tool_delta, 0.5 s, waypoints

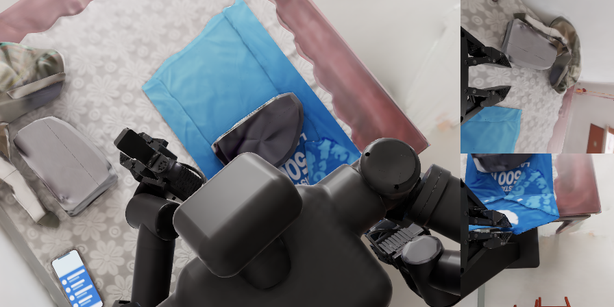R 333 1386 36, -6 99 12, 55 13 -82, 9. L -235 1344 231, -53 76 37, 58 0 82, 41. Camera 1505, 0 99 16, 100 0 0

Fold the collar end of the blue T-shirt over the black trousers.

R500406437516502497491 L500500500500500500501
